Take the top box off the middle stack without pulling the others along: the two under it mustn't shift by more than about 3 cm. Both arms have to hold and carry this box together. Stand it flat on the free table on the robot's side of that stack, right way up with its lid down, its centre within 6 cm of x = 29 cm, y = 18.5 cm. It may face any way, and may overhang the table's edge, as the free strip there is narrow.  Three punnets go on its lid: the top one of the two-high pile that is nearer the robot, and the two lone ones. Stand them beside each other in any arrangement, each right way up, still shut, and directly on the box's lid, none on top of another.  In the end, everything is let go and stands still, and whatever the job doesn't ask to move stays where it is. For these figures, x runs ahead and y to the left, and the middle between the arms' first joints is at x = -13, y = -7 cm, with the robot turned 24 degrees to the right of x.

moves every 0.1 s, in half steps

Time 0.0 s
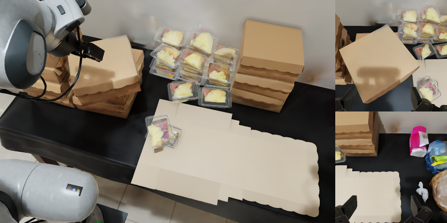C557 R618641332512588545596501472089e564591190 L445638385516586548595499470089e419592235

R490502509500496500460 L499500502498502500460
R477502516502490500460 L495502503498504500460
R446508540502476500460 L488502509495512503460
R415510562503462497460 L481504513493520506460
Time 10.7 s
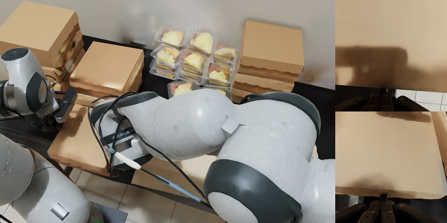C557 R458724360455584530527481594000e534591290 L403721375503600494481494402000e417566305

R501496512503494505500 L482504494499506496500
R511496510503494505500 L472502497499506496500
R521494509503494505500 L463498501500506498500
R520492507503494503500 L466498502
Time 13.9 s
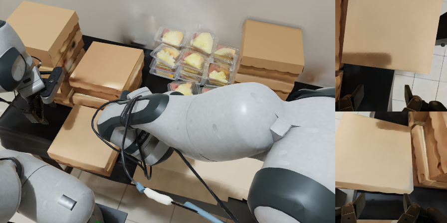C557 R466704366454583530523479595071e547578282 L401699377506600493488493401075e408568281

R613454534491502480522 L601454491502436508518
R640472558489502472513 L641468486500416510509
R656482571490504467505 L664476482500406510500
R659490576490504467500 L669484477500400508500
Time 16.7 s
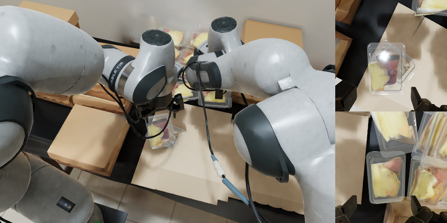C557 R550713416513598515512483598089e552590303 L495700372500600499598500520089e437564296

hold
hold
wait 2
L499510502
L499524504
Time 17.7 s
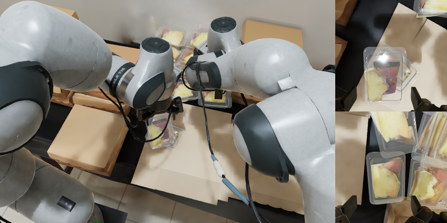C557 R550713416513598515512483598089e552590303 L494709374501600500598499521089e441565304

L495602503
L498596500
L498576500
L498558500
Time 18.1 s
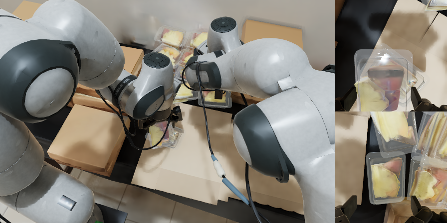C557 R550713416513598515512483598089e552590303 L494722374500600500598500522089e446567315

L499534502
L499516504
L498506507
L498502507
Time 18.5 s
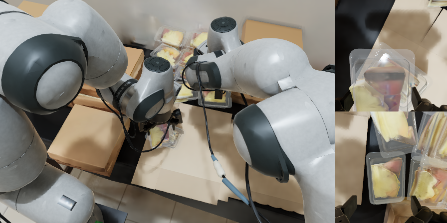C557 R550713416513598515512483598089e552590303 L494725373501600499598500522089e448568318

L495502505
L495504505
L495504505
L497504503
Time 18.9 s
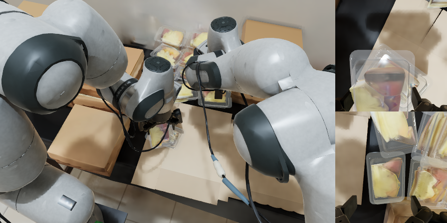C557 R550713416513598515512483598089e552589303 L494725374500600500598500521089e448568318

L497504503
hold
hold
hold
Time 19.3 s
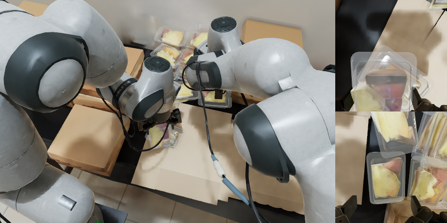C557 R550713416513598515512483598089e552589303 L494725374500600500598500522089e448569319

hold
hold
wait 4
L501498498500500500460
L502498500500500500460
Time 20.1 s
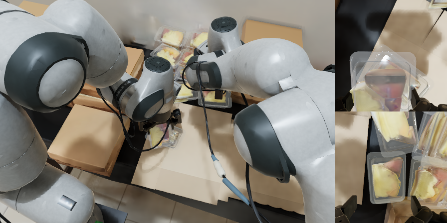C557 R550713415513598515512483598089e552589303 L494725374500600500598500521080e448569319

L500498500500500500460
L500498500500500500460
L500498500500500500460
L500498500500500500460
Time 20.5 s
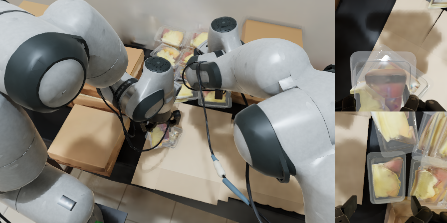C557 R550713415513598515512483598089e552589303 L494725374500600500598500521064e448569319

L500498500500500500460
L500498500500500500460
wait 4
R500512506502498500500 L500486500
R500524508504498499500 L500472500
R500552518508498500500 L498446499
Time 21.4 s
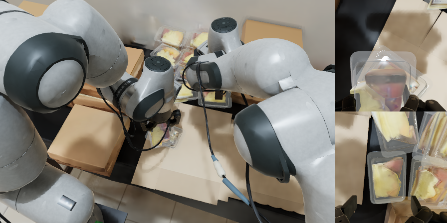C557 R550713415513598516512483598089e552590303 L494724375500600500598500522064e447568318

R501578529512498499500 L492424494
R499598531512498499500 L480384486
R500606533512498499500 L470354481500506500490
R498600527508500500500 L439350472500516500490
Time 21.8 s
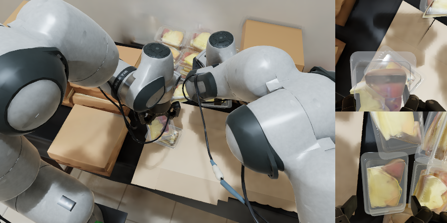C557 R551724417514597520509478597089e550594306 L493711375499600499597501522064e442565306

R498590523507502502500 L411356464500524498490
R493570512493504504500 L366396457498536499490
R489554505481504507500 L333434451498544499490
R487540499471506509500 L314466456496546499490
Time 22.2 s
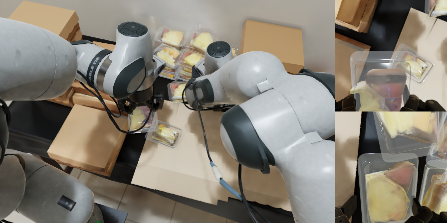C557 R551733416515597517509481598089e549600310 L477696372499600498600501507064e430564286

R488536486463504509500 L304484464498546499490
R488536486465504509500 L302492481498540500490
R487534491471502507500 L305496493500536500490
R485532499481502507500 L309498502500532500490
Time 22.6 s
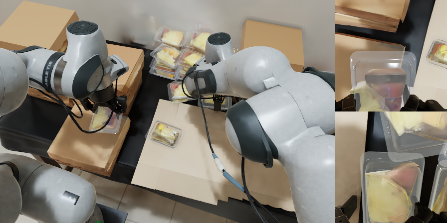C557 R552734414514599503510496599089e552602313 L448695372499600497599501489064e422567275

R484530502487502507500 L312500507498530500490
R484528504493502506500 L323508511498528500490
R484524504494502508500 L336514512496526501490
R486522503496502507500 L371538511498520500490
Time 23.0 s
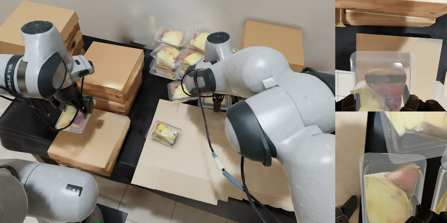C557 R551735414513599501511498599089e552603314 L423696373499600497598500479064e422567273

R486520503496502507500 L401562516499518502490
R489518505495500505500 L437574512497514503490
R493514506 L461576508495510505490
R497508505 L474566504495508505490
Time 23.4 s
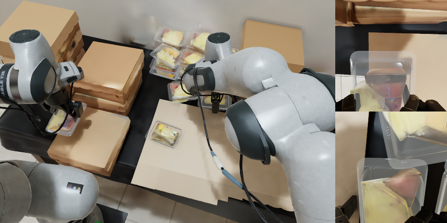C557 R550738414510599498511501599089e553605316 L415704375499600497597500475064e422565282

R499502504 L482554502497508503490
R500496502 L484544502499506502490
R500494500 L486540501499506502490
R501494498 L488534501
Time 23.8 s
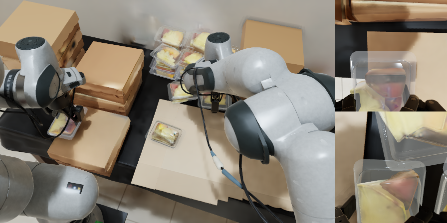C557 R549738414510599498511501599089e553606316 L414710375498600496597501475064e423564290

R501496498 L491532498
R503496495 L491524498
R503496495 L493516498
R503496495 L494510500
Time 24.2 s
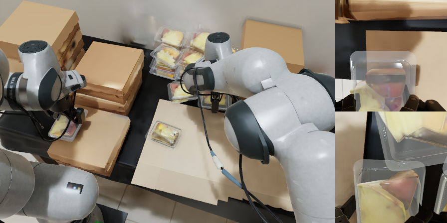C557 R549738414510599498511501599089e553606316 L414713375497600496597501475064e424564295

R501496496 L494506500
R501496496 L494504500
R501496496 L494504500
R503496495 L496504499
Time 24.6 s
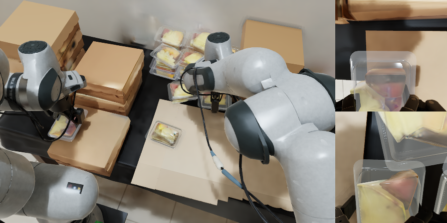C557 R549738415510599498511501599089e553606316 L413713375497600496596501473064e424564295

R503496495 L496504499
R503498495 L498502499
R501498498
hold
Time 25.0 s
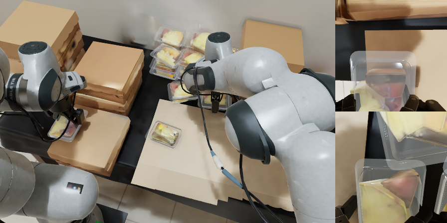C557 R549738414510599498511501599089e553606316 L413714375497600496596501472064e424564296

hold
hold
hold
hold
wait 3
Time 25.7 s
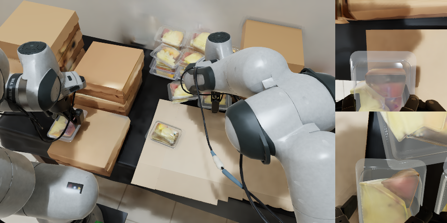C557 R549738414510599498511501599089e553606316 L413714375497600496596501472064e424564296

R500500500501500498460 L502500500502500500525
R500500500501500498460 L502500500502500500525
R500500500501500498460 L502500500500500498525
R502502500501500498460 L503500497500500498518
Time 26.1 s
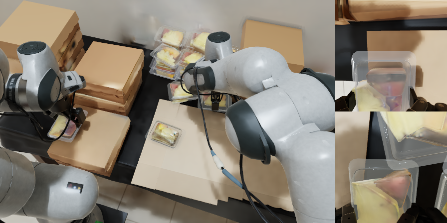C557 R549737414510599498511501599065e553606316 L413714375497600496596501472085e424564296

R502502500502500500460 L503500497500500498508
R502504500500502500460 L503500497
R502504500500502500460 L501500498
R502504500500502500460 L501500498
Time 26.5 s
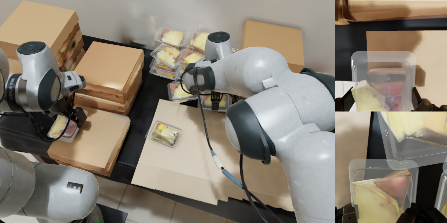C557 R549737414510599498511501599064e553605316 L413714375498600496596501472089e424564296

hold
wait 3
R499490496 L501484498
R498478490 L502468500
R494440475 L502438500
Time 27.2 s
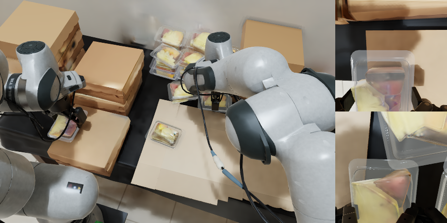C557 R550737413510599498511501599064e553604315 L413713375498600496596500472089e423564293

R489404464 L500412502
R479356448 L494374510
R472324431 L487346514
R450316414 L450334523
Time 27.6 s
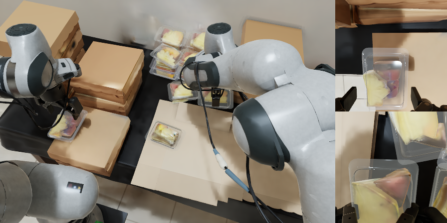C557 R547722409511599499512500599064e554594308 L413698376499600495596499472089e422565280

R433318403 L417332531
R402352403498504500490 L391350535
R377384405498506500490 L378368539
R355424414498508500490 L387396536
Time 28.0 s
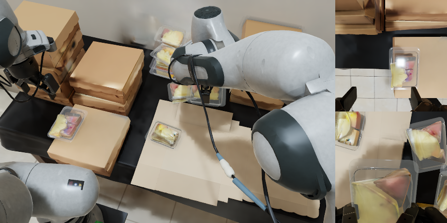C557 R532701396510599498514500599064e555581294 L399675380500600499596500472089e422568270

R341452424498508500490 L400418535495500503500
R335468434496508501490 L425444529493500506500
R335474442498510500490 L444464524493500506500
R334472453498510500490 L464484519491498504500
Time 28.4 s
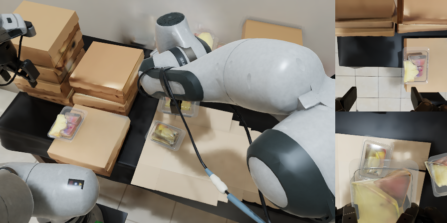C557 R507698383509600496518502598064e551580289 L390666383500600500596500472089e422568271

R330470462498510500490 L474494513491498504500
R324474473498510499490 L480498511493498504500
R319480483498510499490 L484500510493498504500
R312488497498510499490 L485498508495498503500
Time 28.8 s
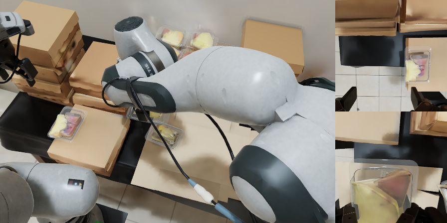C557 R483695374509600496522502597064e543583288 L388666384499600498596500472089e422567273

R308494508496510501490 L485498508495498503500
R317504519496508501490 L487498507
R325512527496508501490 L491500506
R359538529494506501490 L495500503
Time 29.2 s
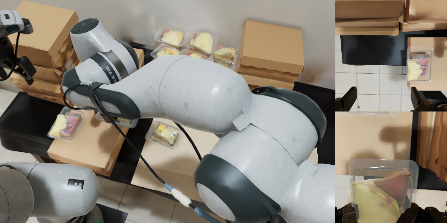C557 R459696373510599496526502597064e533594293 L387666385498600497596501472089e422566276

R387562528495504503490
R426570525495504503490
R451564520495502503490
R468546514495502503490
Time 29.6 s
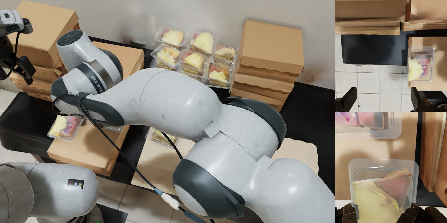C557 R450707376511599495527502596064e526607297 L386666385498600496596501473089e422566277

R474528511495502505490
R475520508496502507490
R475518508498502507490
R475518508498502509490
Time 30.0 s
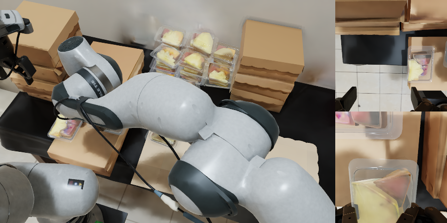C557 R450712376512599494527502596064e524610299 L387666385498600496596501472089e422566277

R476518510498502509490
R475512508498502509490
R477504508496502509490
R475498508496502509490
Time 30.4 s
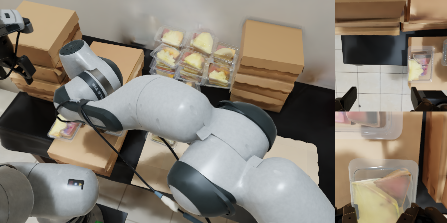C557 R450715376512599494527502596064e524612299 L387665385498600496596501472089e422566276

R475494508498502509490
R475492508498502509490
R475494508498502509490 L502504500
R479496507498500507490 L502504500
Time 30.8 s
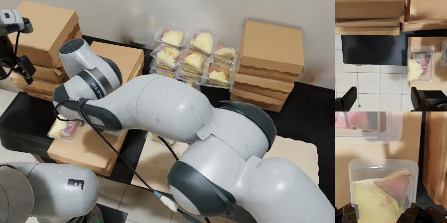C557 R448714376510599494528503596064e524612299 L387665385498600496596501472089e422566276

R487498505497500505490
R495502503
hold
hold
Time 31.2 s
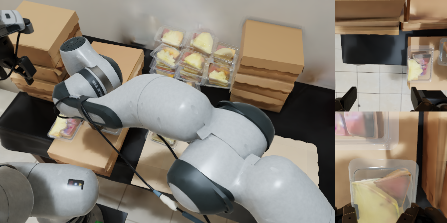C557 R447714377508599494529504596064e524614300 L387666385498600496596501472089e422566276

R503498495
R503496495
R503496495
R505496497
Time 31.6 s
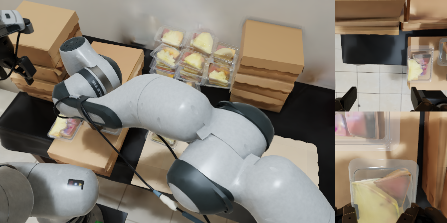C557 R447714377508599493528504596064e524614300 L387666385498600496596501472089e422566276

R505498497
R503498497
hold
hold
hold
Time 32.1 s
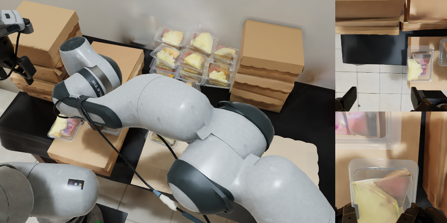C557 R447714377509599493528504596064e524614300 L387665385498600496596501473089e422566276

R502498500500500500526
R502496500500500500526
R502496500500500500526
R502496500500500500518
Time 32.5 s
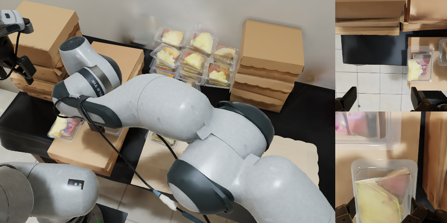C557 R447714377508599493528504596085e524614300 L387665385498600496596501473089e422566276

R502484500500500500509
R500472500
R499448502
R497426505
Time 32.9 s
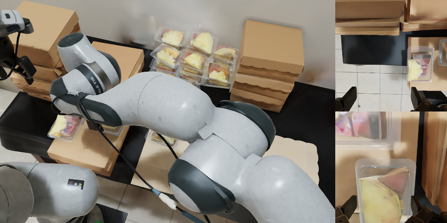C557 R447709377508599493528505596089e524613300 L387666385498600496596501473089e422566276

R498404509
R499390513
R523404525504496501500
R543424539506494500500
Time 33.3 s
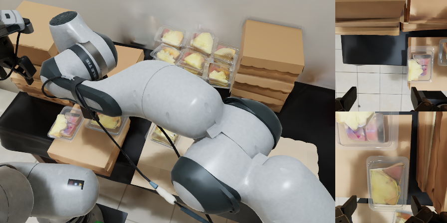C557 R446694379507600493527505596089e526609300 L387666385498600496596501473089e422566276

R587466559511488501500
R625500572514484499500
R653524584518480500500
R667534584521478501500
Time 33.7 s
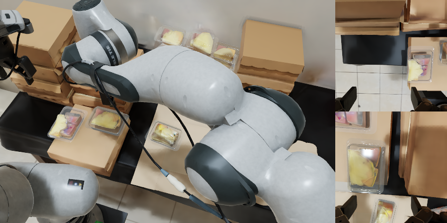C557 R458691389506600498521501598089e532603300 L387666385498600496596501473089e422566276

R670534579523478501500
R671532575523476501500
R668528570523476501500
R664526571523474502500
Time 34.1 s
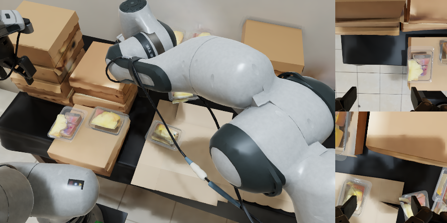C557 R486696405504600508510492599089e543594302 L387666385498600496596501473089e422566276

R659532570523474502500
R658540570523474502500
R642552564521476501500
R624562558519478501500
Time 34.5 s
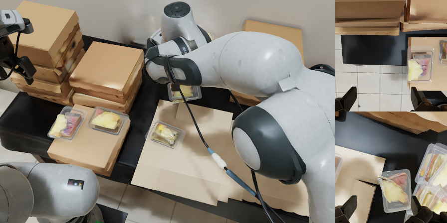C557 R510702417501599517500483599089e552591304 L387666385498600496596501473089e422566276

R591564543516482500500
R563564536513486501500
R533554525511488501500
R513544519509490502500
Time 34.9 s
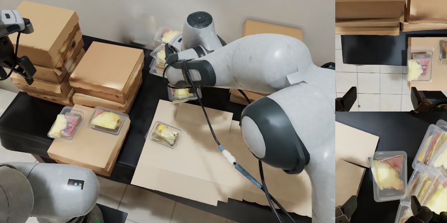C557 R522710422500598521494480598089e556592307 L387666385498600496596501473089e422566276

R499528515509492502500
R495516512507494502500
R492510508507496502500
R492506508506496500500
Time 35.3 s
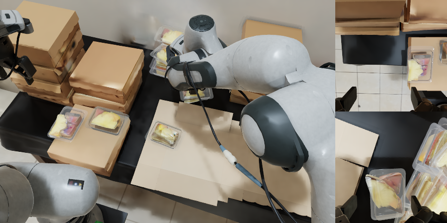C557 R523712422499598521493479597089e556593308 L387666385498600496596501473089e422566276

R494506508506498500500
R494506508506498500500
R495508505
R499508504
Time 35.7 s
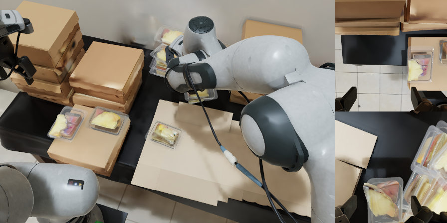C557 R522713423498597523492477597089e556593308 L387666385498600496596501473089e422566276

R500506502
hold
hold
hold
